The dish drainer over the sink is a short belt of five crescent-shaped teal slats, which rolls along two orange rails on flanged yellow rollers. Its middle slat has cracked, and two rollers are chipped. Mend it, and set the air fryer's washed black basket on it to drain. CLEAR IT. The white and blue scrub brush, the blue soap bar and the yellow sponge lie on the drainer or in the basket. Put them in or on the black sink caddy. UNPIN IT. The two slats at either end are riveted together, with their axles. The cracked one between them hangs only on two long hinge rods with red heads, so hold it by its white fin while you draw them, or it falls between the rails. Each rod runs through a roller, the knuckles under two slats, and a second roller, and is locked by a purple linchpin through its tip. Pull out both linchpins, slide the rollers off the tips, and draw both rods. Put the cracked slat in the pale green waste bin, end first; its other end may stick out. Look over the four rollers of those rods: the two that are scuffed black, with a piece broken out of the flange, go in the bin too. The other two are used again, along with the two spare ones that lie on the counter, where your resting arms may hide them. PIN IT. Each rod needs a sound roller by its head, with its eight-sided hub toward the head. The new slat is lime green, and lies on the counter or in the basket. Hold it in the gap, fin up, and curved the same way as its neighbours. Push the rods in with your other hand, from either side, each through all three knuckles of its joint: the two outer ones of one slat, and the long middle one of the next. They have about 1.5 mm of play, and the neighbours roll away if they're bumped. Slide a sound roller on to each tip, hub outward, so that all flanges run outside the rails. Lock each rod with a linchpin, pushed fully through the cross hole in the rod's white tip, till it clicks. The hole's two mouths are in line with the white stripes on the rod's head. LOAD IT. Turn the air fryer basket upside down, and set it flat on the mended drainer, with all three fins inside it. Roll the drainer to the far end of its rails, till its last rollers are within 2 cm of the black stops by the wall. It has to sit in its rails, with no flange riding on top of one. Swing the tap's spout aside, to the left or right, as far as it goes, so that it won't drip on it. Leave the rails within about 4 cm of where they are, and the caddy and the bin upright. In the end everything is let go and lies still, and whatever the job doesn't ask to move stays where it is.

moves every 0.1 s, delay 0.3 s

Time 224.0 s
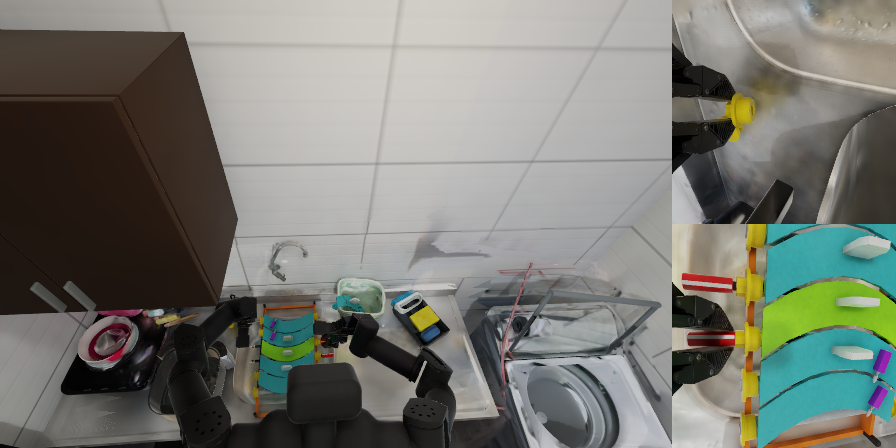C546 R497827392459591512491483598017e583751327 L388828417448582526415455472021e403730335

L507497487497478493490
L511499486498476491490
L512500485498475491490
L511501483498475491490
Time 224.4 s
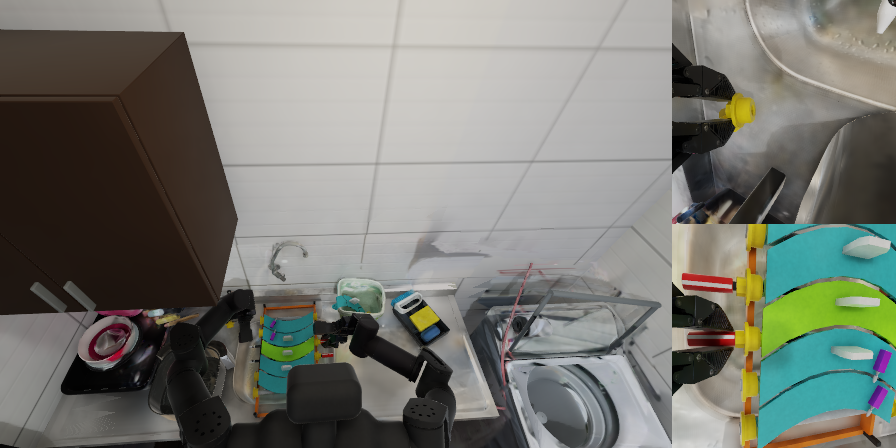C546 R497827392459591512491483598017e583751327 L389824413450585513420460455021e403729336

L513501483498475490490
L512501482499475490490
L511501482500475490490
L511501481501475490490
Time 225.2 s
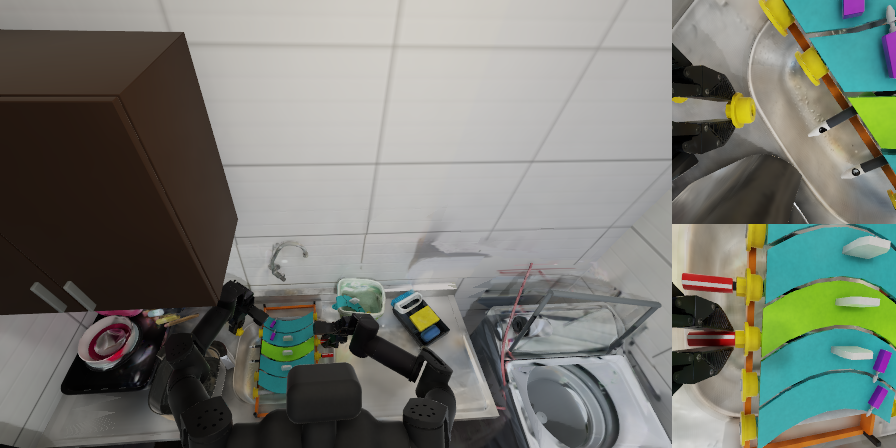C546 R497827392459591512491483598017e583751327 L400824400479596484461477411021e399735330

L509501480504476490490
L507502483503482493490
L503503484502487496490
L504505486501491497490
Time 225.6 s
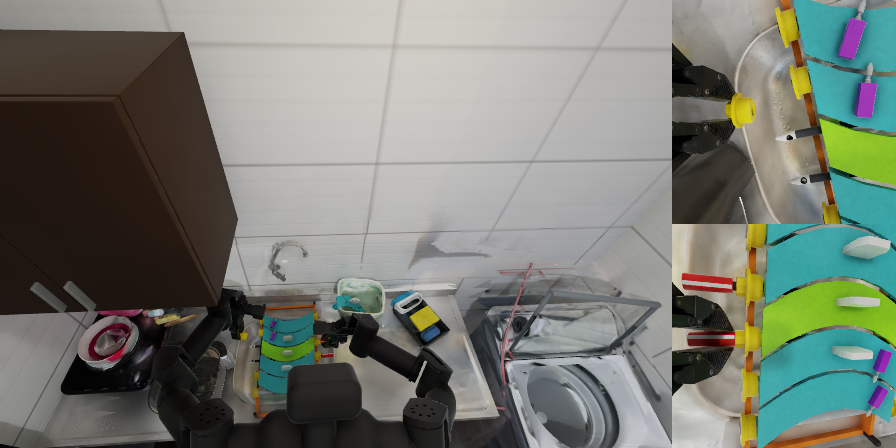C546 R497827392459591512491483598017e583751327 L405824393499599485493485401021e393738322

L502505486501494497490
L502509483500497498490
L500511479
L500508485
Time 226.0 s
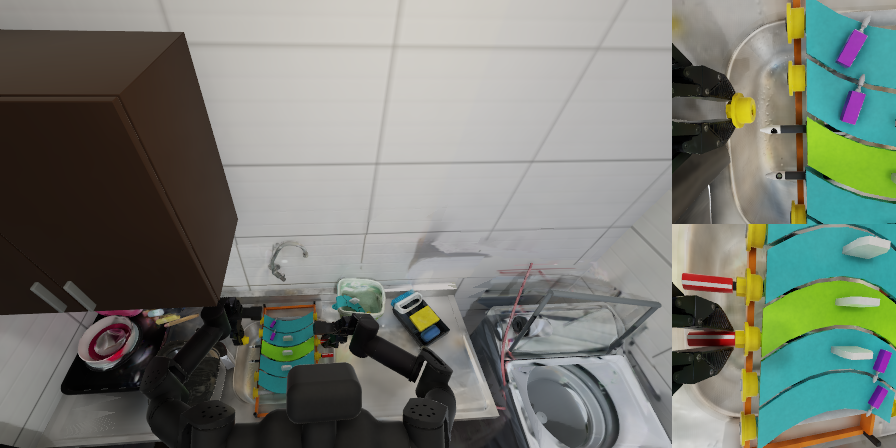C546 R497827392459591512491483598017e583751327 L407825388507599488506487401021e388739314

L498503493
L498500499
L498499500
hold
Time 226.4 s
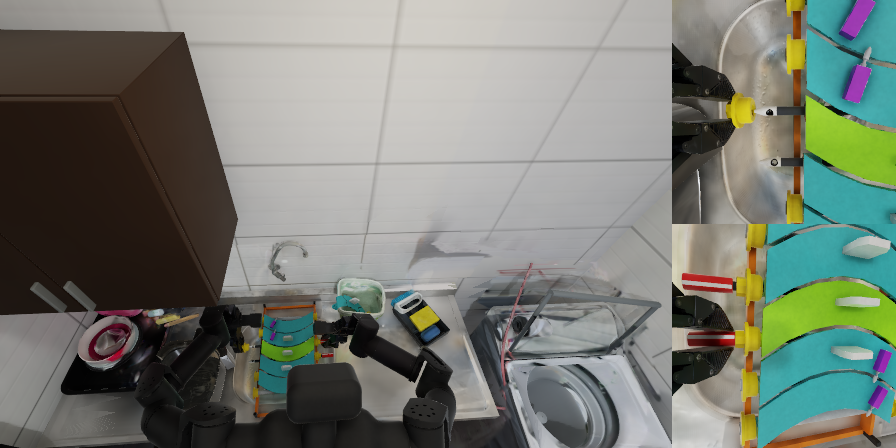C546 R497827392459591512491483598017e583751327 L408828383507599487506486401021e386740311

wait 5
L501498500500500501490
L502497500500501503490
L505498500
L509499500
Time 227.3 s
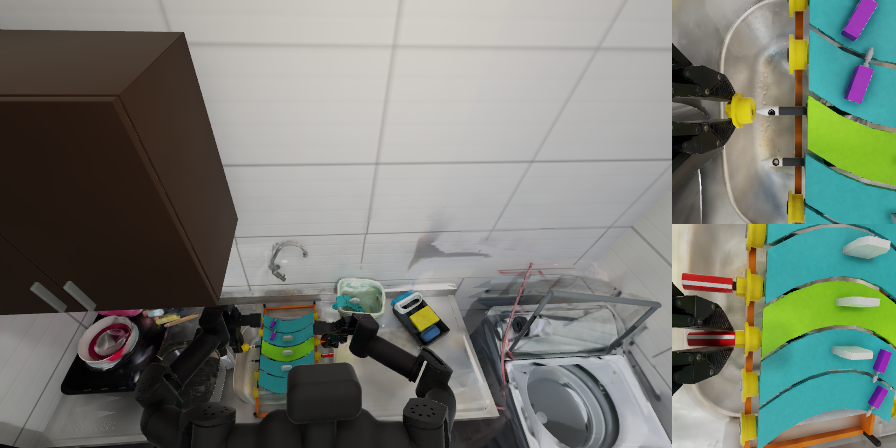C546 R497827392459591512491483598017e583751327 L407828383507599487507487401021e386740311

L515500501
L520501502
L521501502
L521500502
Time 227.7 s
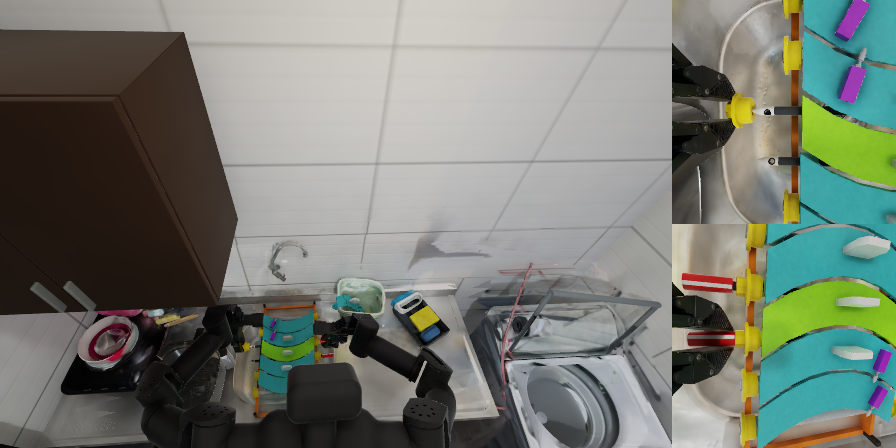C546 R497827392459591512491483598017e583751327 L410827383505599487507487401021e387740311

L518500502
R498500500 L518500501
L518500501
L518500502
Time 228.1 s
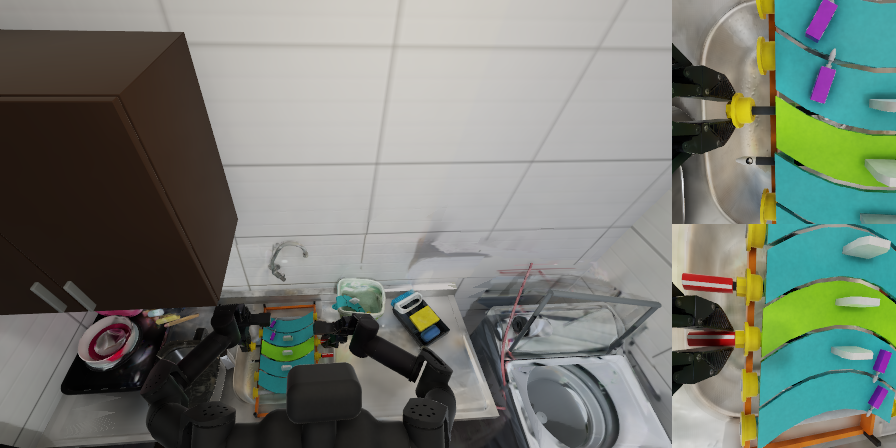C546 R497827392459591512491483598017e583751327 L417827384505599487507487401021e390742313

L512500501500501500514
L506500501500501500513e500497504
L502500500500501500511e499496503
hold
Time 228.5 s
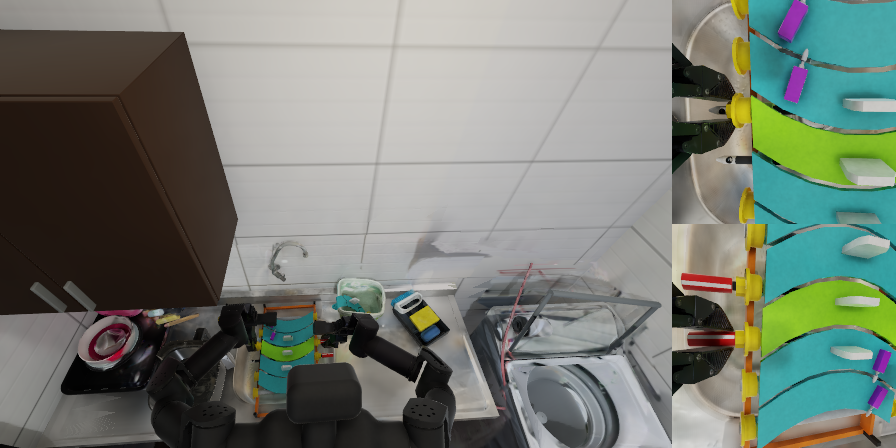C546 R496827392459591512491483598017e582751327 L422827384505599487507487401021e391743315

hold
hold
hold
hold
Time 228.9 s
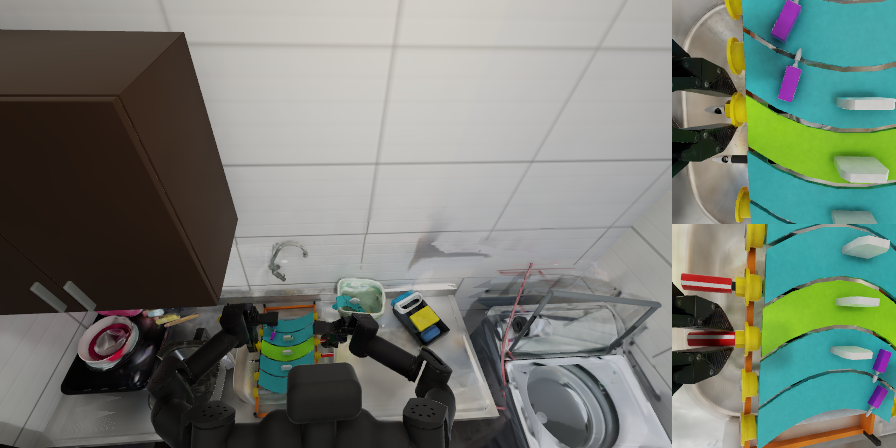C546 R496827392459591512491483598017e582751327 L423827384505599487506487401032e391742315

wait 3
R500500500500499500518 L499489502500498499500
R500500500500499500518 L498477504500497499500
R500500499500500500516 L496479507501495499500
R502502499500500499507 L495488508502494498500
R503502499 L490494508503486496500
R503501500 L485496510504478495500
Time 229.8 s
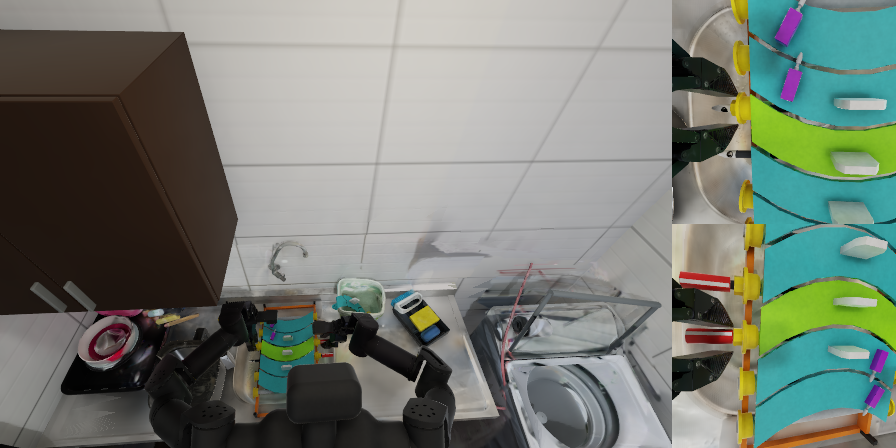C546 R496826392459590512490483598032e582750327 L422821385506599488509487401032e390741315

R508487498 L482498511504475494500
R514474495499500501500 L483499511505475493500
R512475493499500503500 L481500511505474493500
R510485490498500503500 L482501510505473494500
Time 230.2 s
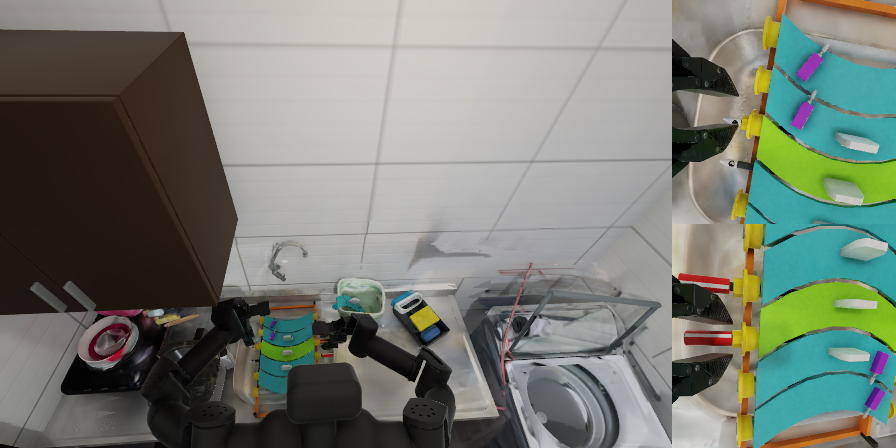C546 R497825391460591511490484598033e584750327 L418820389515599495533491406032e389742313

R510493474494499507500 L483501511506473494500
R513496464492499510500 L485501511506474494500
R513504473493499509500 L484501510507475495505
R507509484494499507500 L485501511507475496505
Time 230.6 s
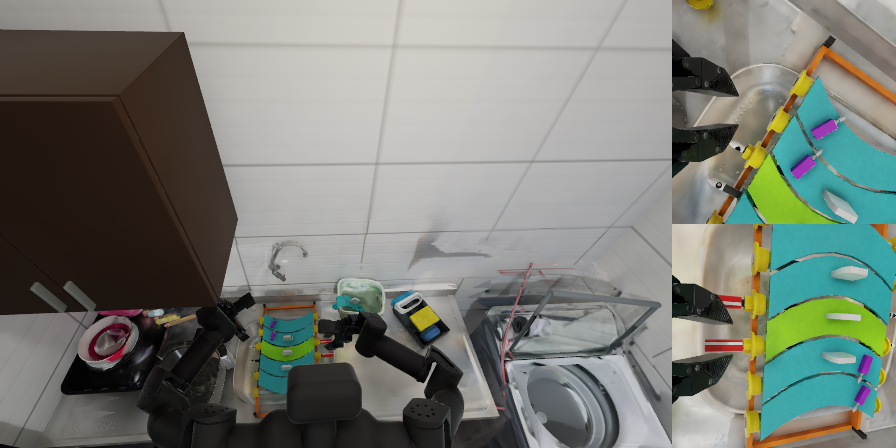C546 R500817385453588507490487599033e591748323 L410819395522597512565494424032e390746309

R504507494496500504500 L485502510507474496506
R504503499 L486501511508474496500
L485501511508474496500
L486501511508474496500
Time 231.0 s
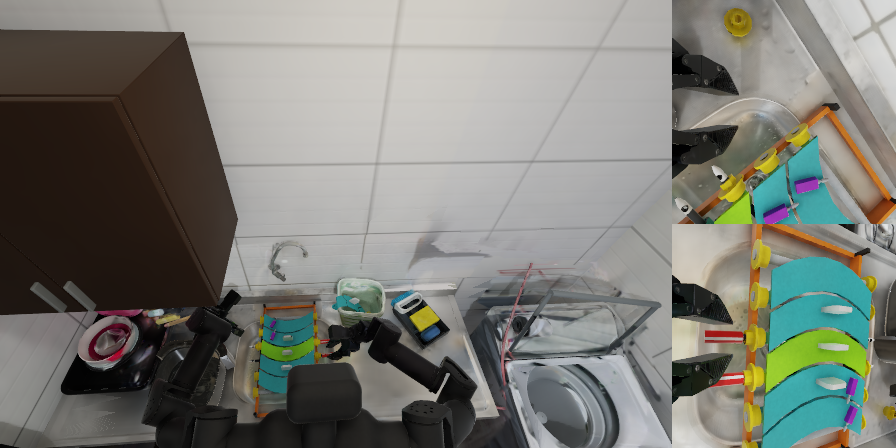C546 R503819377444583499490494599033e597749317 L402819400519594530588498452037e395753305

L486501511509474497500
L487501511509474498500
L487502511508474499505
L488502512508474499505
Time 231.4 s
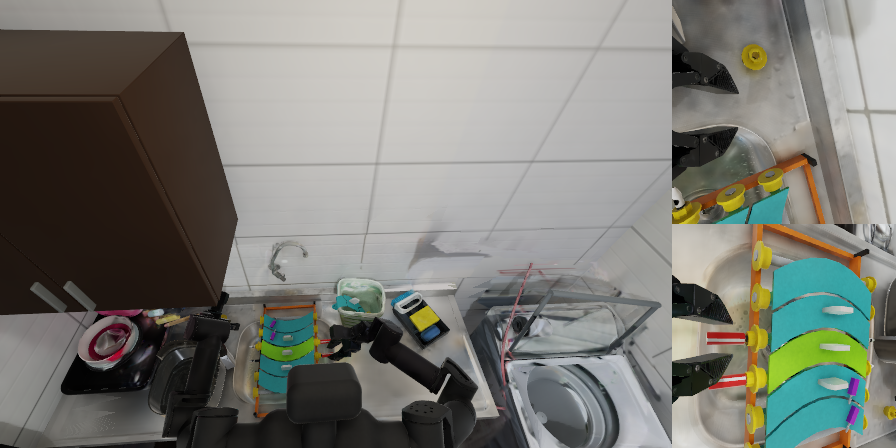C546 R503819377444583499490494599033e597749317 L394818406506588547599500487039e409762304

L488500513509474500500
L489500513509474500500
L490501513508475500500
L490502513508475501500e510501500
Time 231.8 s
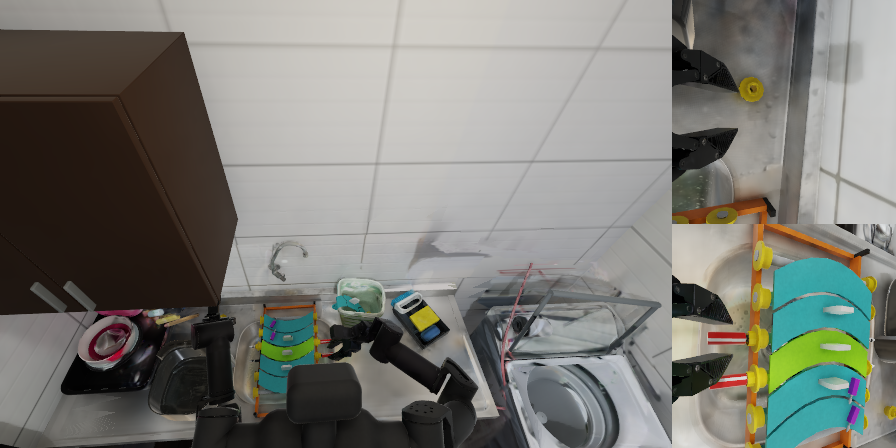C546 R503819377444583499490495599033e597749317 L386818411484582555597503524043e427768306

L485501508506478502500
L484504503504480502500
L493505500502490501500
L500505499
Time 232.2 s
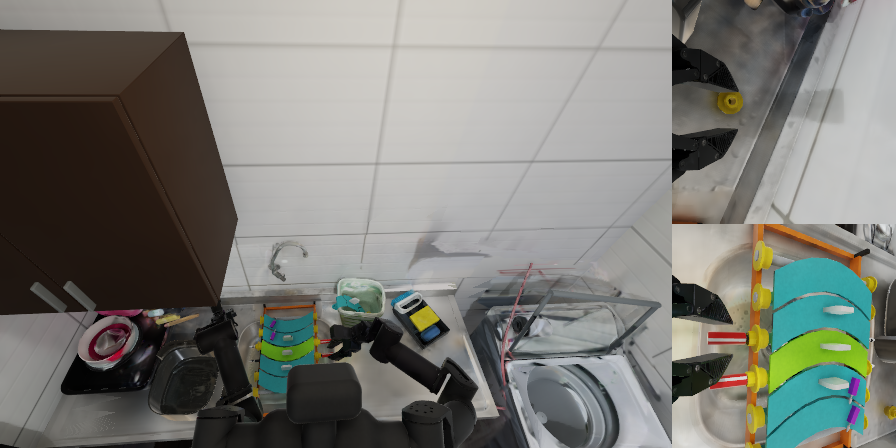C546 R503819377444583499490495599033e597749317 L381817417462574556583500556044e438769309

L500503498
hold
hold
hold
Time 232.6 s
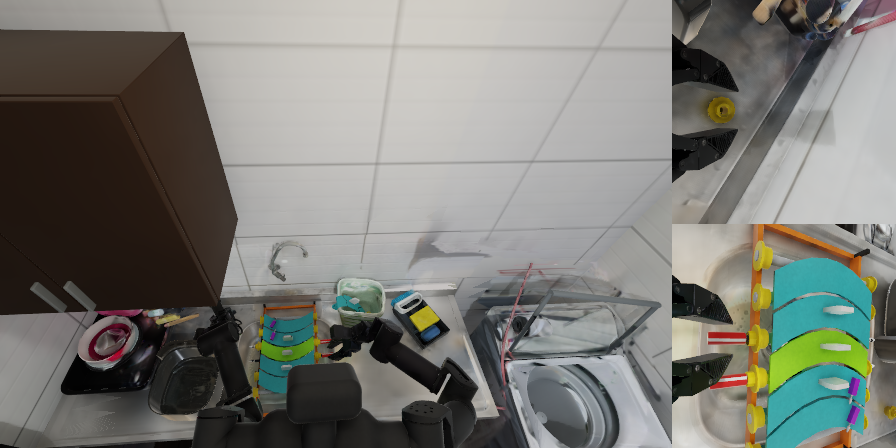C546 R503819377444583499490495599033e597749317 L379818417457573554578500563044e437769309

hold
R498503501492501499500 L498513503499500500495
R497506501484501498500 L495526507499500500495
R495505506485501498500 L494529508
R496504506487501498500 L492524509e479496504
R497503504493500499496 L495512506499500500461e478497501
R498501503498500499500 L494504500498500501462
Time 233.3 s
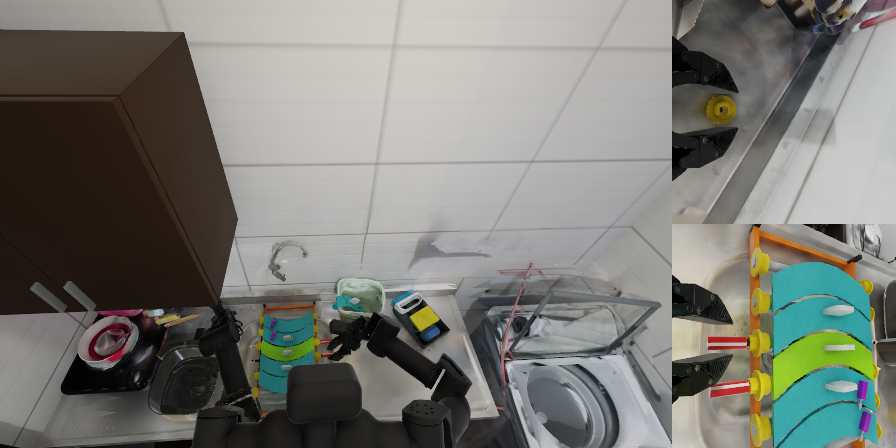C546 R503821377445582485491512599033e592749321 L378826419457573553578500563040e435768309

R497502500498500499500 L499500500499500500472
R495504499 L500500500500500500471
R491511497 L500500500500500500471e488500495
R488518495 Le485500494
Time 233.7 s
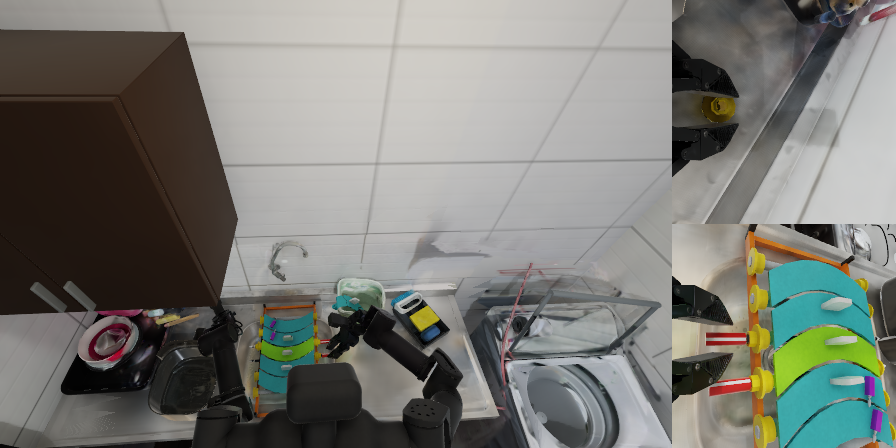C546 R502822377446582479491520598031e587749325 L376829421457573552578500563030e430767310

R491513495499500500469 L496501498
R496505497499500500469
R499500500500500500478 L502501500
R499500500500500500484
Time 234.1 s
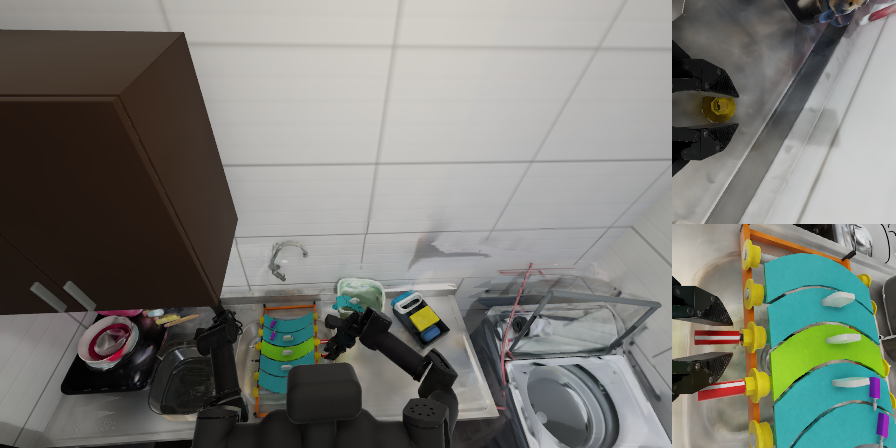C546 R499827376446581478491521597022e585750326 L376829421457573552578501563030e427767309

R499500500500500500484
R499500500500500500484
R499500501508500501490
R498500502515500502490
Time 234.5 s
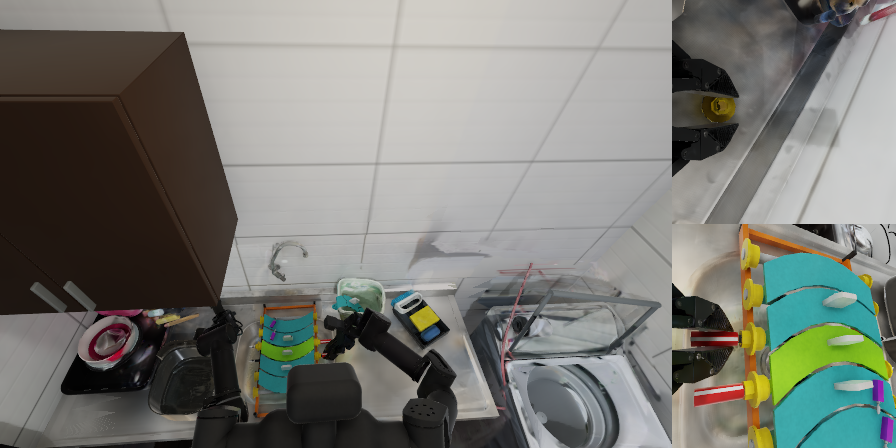C546 R499827376446581478491521597016e585751325 L376829421457573553578500563030e427767309

R499499499518499502490
R499500497518499502490 Le489499496
R498500496518499503490 Le487499495
R498500496518499503490
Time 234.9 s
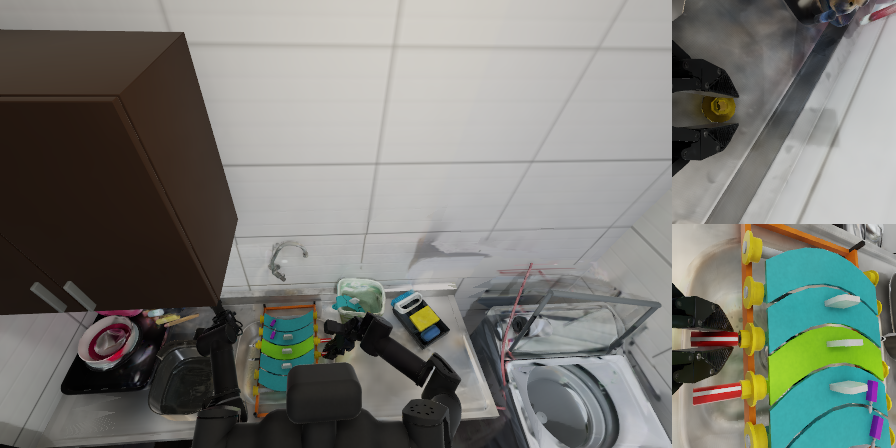C546 R498827378445583493491503600016e589752320 L376829421457573553578500563030e426767308

R499500496518499502490
R498500496518499502490e512506475 L502500501
R498500495516499502490e510506476 L502500501
R498501494514500502490 Le487498496
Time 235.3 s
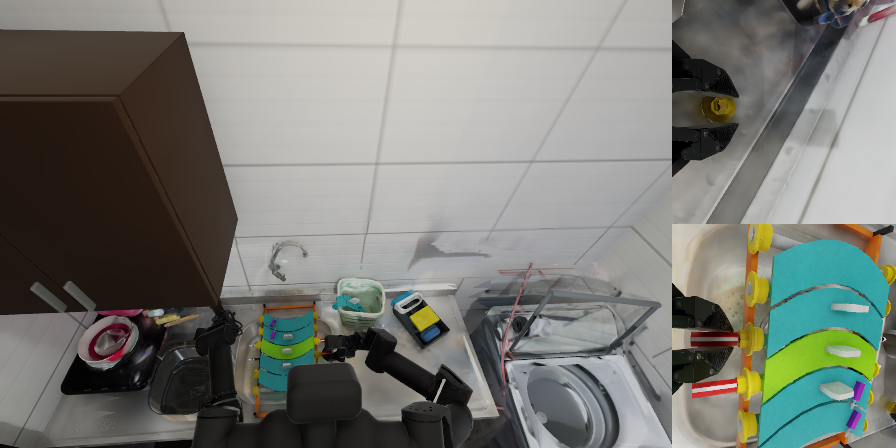C546 R498827378443581513491478597016e595753313 L376829420457573552578501563030e424767308

R499500495508500502490 Le488498496
R499500495 L497500498
R499500497
R498499498
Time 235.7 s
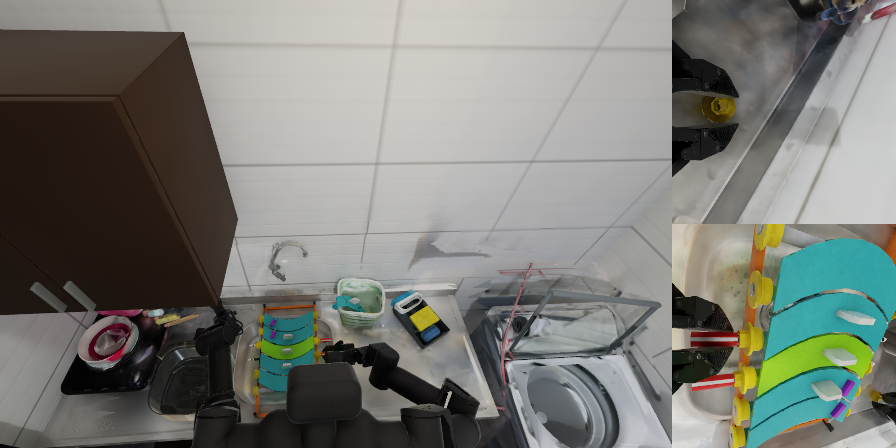C546 R498827378442575532492456589016e599755305 L377829421457574553578500563030e422767307

R498499498
R499499498
hold
hold
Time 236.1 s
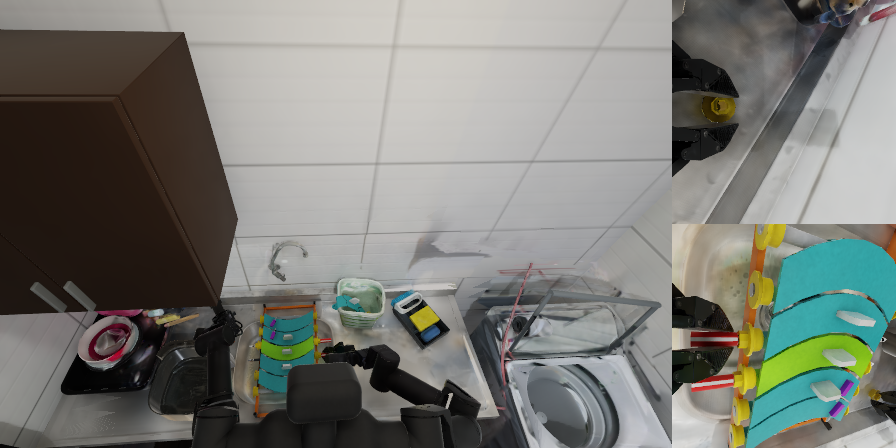C546 R498827378442575532492456589016e599755304 L376829421457574552578500563030e421766307

hold
hold
hold
L500500500500500500514
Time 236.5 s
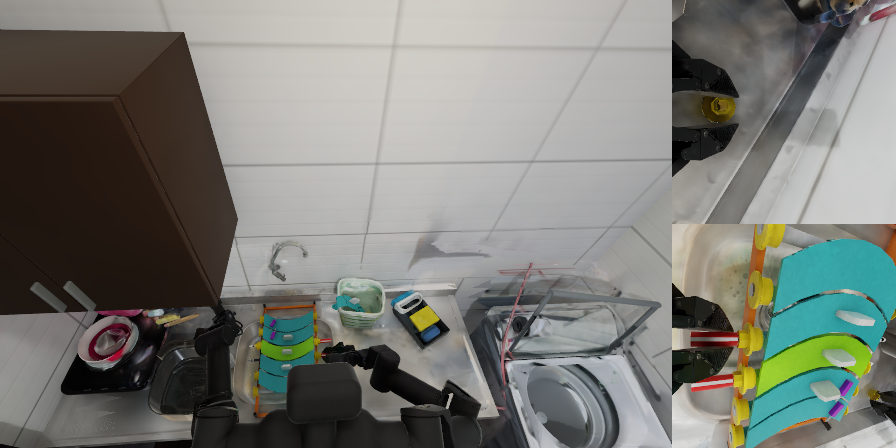C546 R498827378441575532492456589016e599755304 L376829421457574552578501563030e421766307

L500500500500500500509
L500500500500500500508
hold
hold
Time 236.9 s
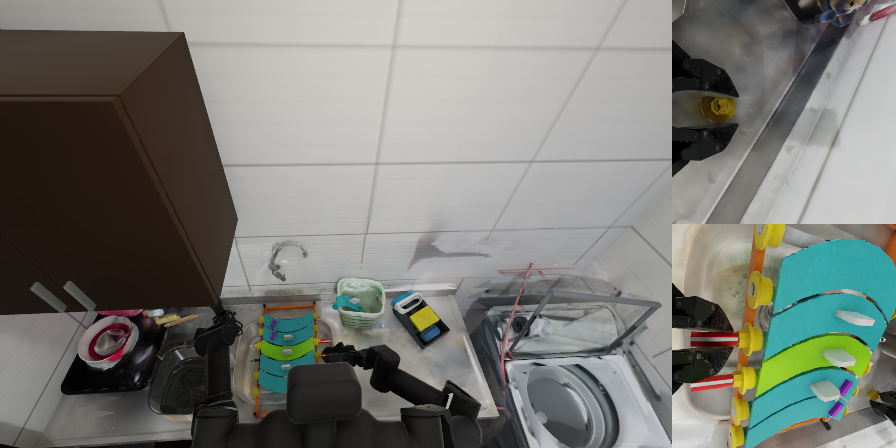C546 R498827378441575532492456589016e599755304 L377829421457574552578500563037e421766307

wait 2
L497498499
L494497498
L495498498501500500462
L498499499501500500462
L500500500500500500472
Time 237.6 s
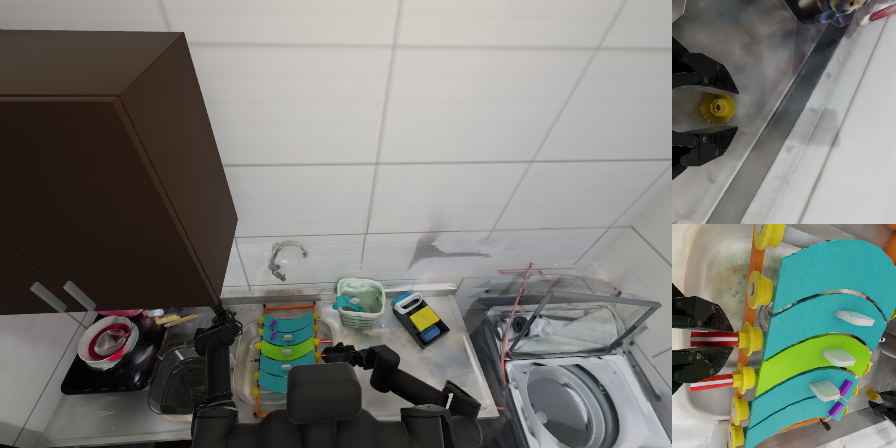C546 R498827378441575532492456589016e599755304 L376829420457574552578501563038e420766307

L500500500500500500482
L500500500500500500482
L500500500500500500482
hold
